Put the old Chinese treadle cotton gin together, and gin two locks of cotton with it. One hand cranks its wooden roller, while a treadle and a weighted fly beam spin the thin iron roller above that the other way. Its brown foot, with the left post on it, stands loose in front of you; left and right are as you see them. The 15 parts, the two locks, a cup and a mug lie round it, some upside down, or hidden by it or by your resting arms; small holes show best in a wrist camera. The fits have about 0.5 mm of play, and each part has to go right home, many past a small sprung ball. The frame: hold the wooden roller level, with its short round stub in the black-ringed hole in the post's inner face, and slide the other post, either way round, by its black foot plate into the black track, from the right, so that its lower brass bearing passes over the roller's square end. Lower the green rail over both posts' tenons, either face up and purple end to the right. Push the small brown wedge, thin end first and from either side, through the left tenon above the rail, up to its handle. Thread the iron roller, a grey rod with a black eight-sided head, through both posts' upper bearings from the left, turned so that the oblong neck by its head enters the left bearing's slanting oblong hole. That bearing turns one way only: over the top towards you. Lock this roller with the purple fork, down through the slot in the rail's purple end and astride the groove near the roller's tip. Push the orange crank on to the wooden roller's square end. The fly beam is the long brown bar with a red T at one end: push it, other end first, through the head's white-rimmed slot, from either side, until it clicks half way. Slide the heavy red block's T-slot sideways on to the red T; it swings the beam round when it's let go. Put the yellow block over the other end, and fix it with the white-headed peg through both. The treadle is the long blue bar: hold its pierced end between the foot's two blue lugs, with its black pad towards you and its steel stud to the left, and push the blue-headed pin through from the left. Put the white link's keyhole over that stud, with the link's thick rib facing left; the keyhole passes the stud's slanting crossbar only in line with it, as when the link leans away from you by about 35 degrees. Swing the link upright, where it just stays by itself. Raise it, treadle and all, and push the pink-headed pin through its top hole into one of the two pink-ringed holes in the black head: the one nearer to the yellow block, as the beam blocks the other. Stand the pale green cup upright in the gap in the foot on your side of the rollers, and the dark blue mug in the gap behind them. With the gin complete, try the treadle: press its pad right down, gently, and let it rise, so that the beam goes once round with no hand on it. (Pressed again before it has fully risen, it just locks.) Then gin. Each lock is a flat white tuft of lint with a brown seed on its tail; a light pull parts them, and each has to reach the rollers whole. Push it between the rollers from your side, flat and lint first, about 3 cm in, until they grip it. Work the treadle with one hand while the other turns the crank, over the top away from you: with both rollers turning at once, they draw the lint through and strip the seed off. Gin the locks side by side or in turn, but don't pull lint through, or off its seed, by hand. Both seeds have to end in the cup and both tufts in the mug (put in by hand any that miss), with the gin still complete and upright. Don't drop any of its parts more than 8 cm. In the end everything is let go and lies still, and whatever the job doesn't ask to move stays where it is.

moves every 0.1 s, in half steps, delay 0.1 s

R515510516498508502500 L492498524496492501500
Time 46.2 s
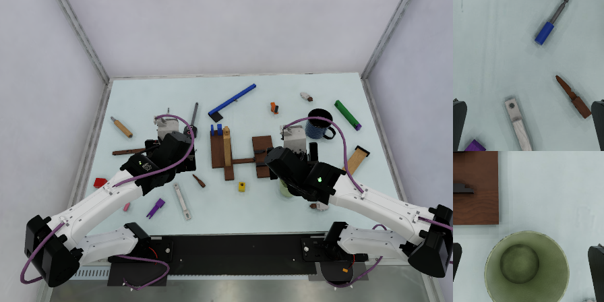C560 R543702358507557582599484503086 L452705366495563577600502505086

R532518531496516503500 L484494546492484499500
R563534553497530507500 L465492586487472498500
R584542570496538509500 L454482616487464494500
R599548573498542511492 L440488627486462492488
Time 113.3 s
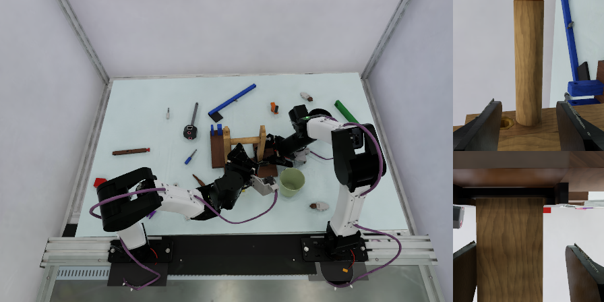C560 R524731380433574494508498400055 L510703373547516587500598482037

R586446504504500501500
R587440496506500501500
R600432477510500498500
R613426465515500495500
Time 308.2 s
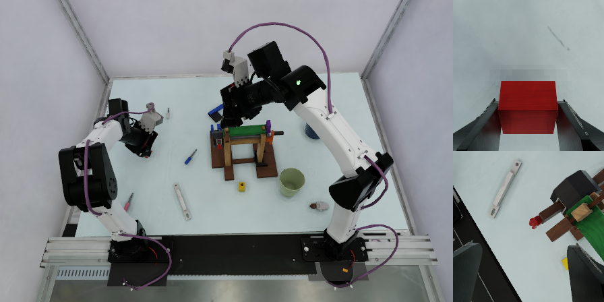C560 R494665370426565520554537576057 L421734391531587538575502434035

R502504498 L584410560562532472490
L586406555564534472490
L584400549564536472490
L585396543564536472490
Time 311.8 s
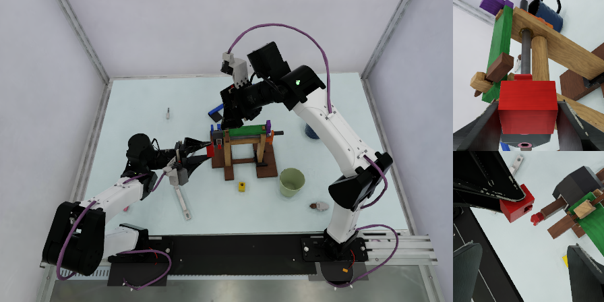C560 R494666370426565518552538576057 L487687361600499505504582443035

hold
L500504500
L500504500
L500504500
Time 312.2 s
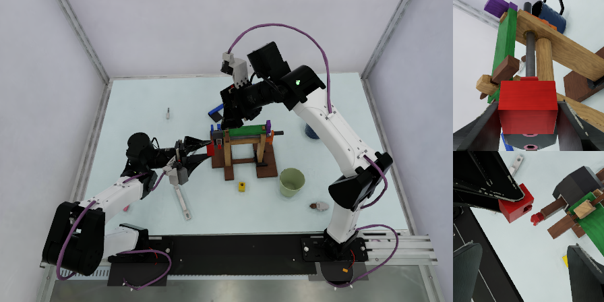C560 R494666370426565518552538576057 L487686361600499505504583444035

hold
hold
hold
hold
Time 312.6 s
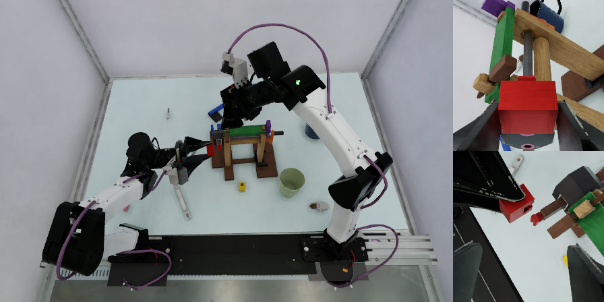C560 R494666370426565518553538576057 L487687361600499505503582443035

hold
L507498503
L511498504
L515498505
L510500508
L504504511
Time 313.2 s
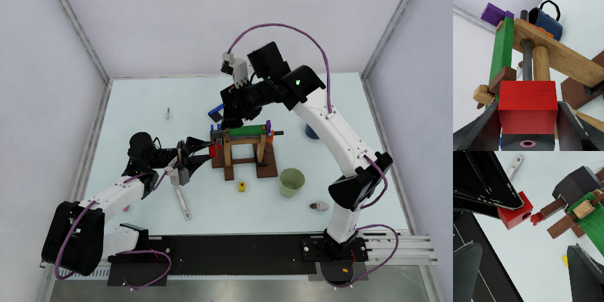C560 R494666370427565518553538576057 L489686359600499502502583444035

L500506512
L500508512
L500508512
L500508512
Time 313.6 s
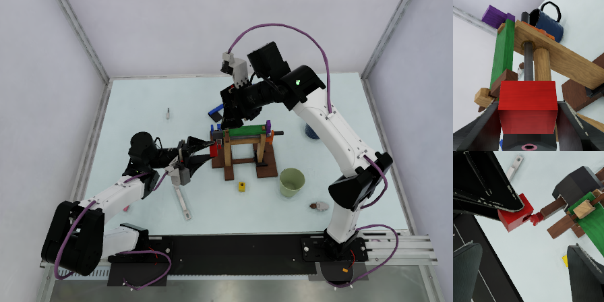C560 R494666370427565518553538576057 L489686360600499502502583444035

L498506511
L499502506
hold
hold
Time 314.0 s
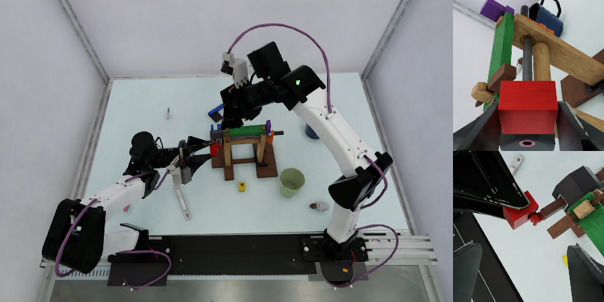C560 R494666370427565518553538576057 L489687361600499504503582443035

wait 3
L502498502
L506498501498502498490
L511498502
L512500500
